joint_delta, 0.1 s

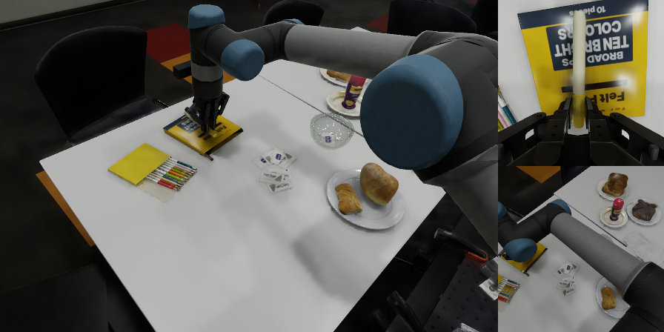R joints -177 -24 39 -105 -90 -5, 860 175 56, 0 0 -100, 14 -99 0, 15. Camera 253 530 608, 54 -46 -71, -59 -81 7

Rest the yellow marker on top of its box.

R500503503494500500490
